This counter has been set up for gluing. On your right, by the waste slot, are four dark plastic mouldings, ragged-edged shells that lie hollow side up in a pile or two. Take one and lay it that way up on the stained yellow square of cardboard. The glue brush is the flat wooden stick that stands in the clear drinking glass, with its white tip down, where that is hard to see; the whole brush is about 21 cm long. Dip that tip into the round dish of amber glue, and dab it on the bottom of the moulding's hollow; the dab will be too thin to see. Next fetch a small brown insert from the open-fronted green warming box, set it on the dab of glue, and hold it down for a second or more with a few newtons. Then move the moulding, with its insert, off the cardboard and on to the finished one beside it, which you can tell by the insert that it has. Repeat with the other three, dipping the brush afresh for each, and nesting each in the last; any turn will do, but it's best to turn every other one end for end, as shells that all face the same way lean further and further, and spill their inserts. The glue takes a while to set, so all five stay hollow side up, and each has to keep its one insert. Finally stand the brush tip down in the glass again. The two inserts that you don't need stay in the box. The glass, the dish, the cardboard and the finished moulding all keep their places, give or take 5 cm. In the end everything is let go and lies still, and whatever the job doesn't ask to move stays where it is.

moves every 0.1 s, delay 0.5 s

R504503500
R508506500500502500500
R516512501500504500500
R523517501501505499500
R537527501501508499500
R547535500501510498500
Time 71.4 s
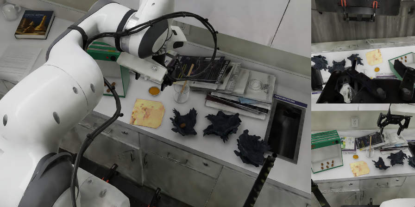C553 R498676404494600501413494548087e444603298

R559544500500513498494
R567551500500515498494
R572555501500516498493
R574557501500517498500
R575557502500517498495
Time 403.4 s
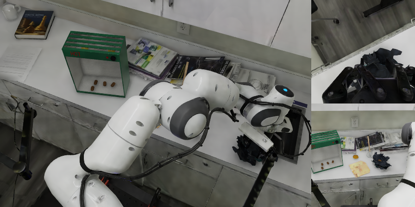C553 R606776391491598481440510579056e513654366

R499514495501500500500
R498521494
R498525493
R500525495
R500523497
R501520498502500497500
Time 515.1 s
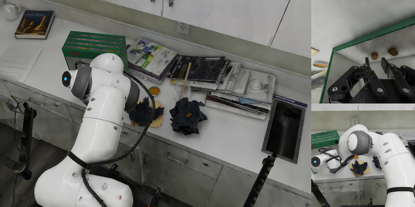C553 R446795509544572553423501564035e463672398

hold
hold
R500501500500501500465
R500501500500501500465
R500501500500501500468
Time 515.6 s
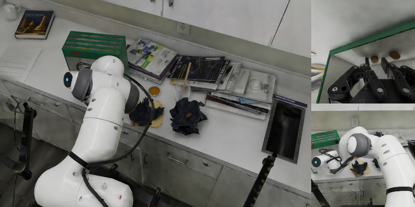C553 R446798510544572553423501564035e463675398

R501501500500501500478
R501500499500500500483
R501500499500500500483
R501500499500500500483
hold
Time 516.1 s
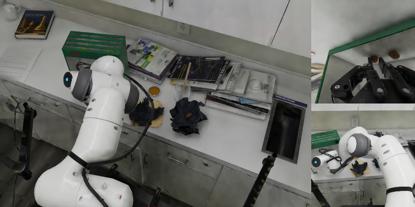C553 R446797511544572553423500564020e462675398

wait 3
R498492496
R496484493
R490474486
R484464478
R478456468
R477450458
R490454452
R504460449498501500490
R527469445497499501490
R545476442495497502490
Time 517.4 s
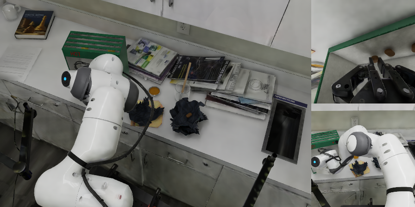C553 R443794510543572554422500563017e462671397

R559479436495495503490
R567480432494493504490
R571480428494491505490
R570478426494491505490
R567477427495491504490
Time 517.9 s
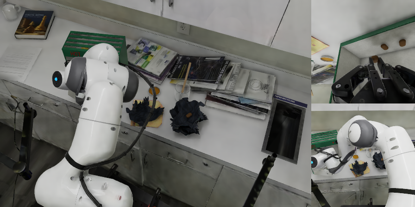C553 R440783498542573553421501561017e464656393

R562476430495492504490
R551480440496492503490
R542484449496493503490
R528497466498496502490
R517509479
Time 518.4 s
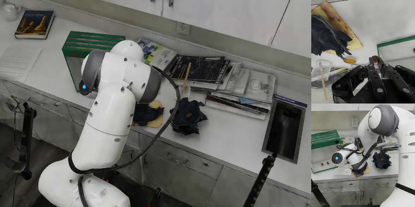C553 R466781478532580551415501552017e480641383

R505514491
R497517498
R494512502
R496506506
R498500507
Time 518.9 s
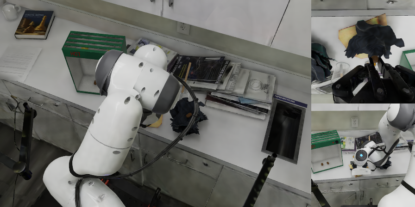C553 R487780458525584548410502544017e491633371

R499497508
R499496507
R499496507
R498497506
R498497504
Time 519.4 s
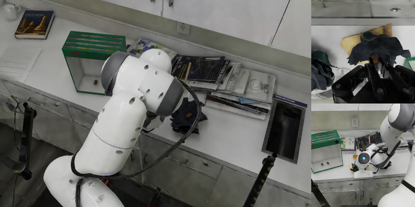C553 R487786455524585547410501543017e493636372

R498498502
hold
hold
hold
hold
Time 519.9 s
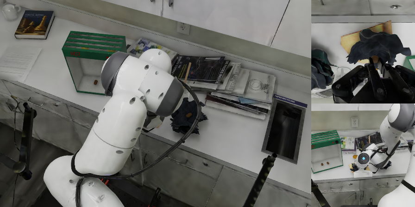C553 R487785457524584548410501544017e493636372

hold
hold
hold
hold
R501507503
R503514507
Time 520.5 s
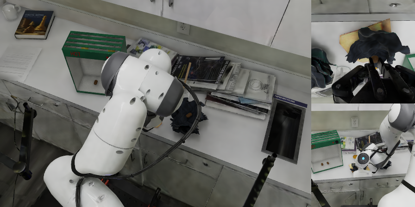C553 R487784458524584549410500544017e493636372

R504521513
R506526517
R505522515
R504520511500498499490
R503519508
R503517504
R502517502
R502515500
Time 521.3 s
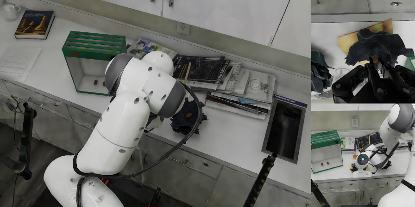C553 R488789459524584549411500545017e495640374

R501513499
R502509500
R502508499
R501509498
R501509498
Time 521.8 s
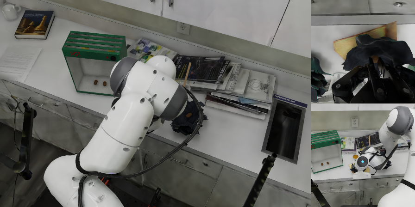C553 R488795461524584549410500544017e497646376

R500511496
R500513494
R500512494
R500512494
R500511494
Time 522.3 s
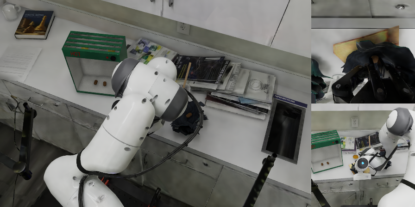C553 R488797460524583550410501543017e498647377

R500511494
R500511494
R500511494
R500511494
R500511494
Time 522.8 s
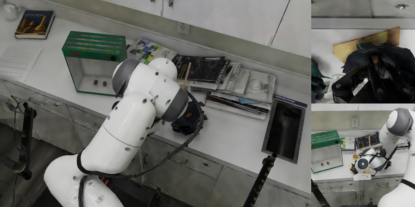C553 R488797460524583551410500543017e498648377

R500511494
R500511494
R500511494
R500511494
R500511494
R500511494
R500511494
R500511494
R500511494
R500511494
R500511494
R500511494
R500511494
R500511494
R500511494
R500511494
R500507495
R500504497
R500501498
R500498500
R500498500499501501514
R500498499499501501510
R500499499499501501510
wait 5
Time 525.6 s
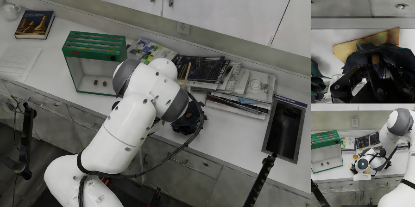C553 R488797460524583551410500543025e498648377

hold
hold
hold
R500490498
R499482497
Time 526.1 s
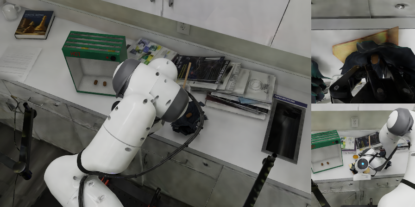C553 R488797460524583550410500544027e498648377

R499469495
R499457493
R499456494499500498500
R499459494498502498500
R499465496495509501500
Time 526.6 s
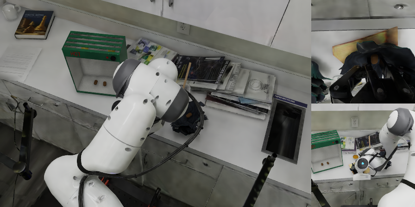C553 R488797460524584550411499545027e498647376

R498471498493515503500
R499474501490521505500
R500475504489524506500
R501477506488526507500
R503479507487527507500
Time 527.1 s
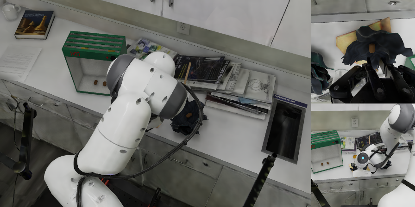C553 R487787460523585547412497548027e495640373

R508484509488511507505
R508488511490496508505
R512493513492482510511
R516498515492474512507
R516504519493470514512
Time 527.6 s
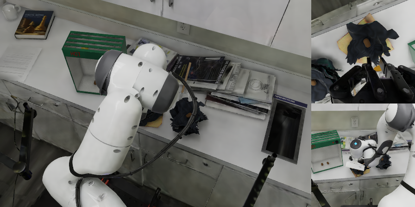C553 R487779463524593528432495573027e490634372

R513507522493468516506
R508510524493467517512
R504511525493467518507
R500513522494471516509
R498514520495475515500
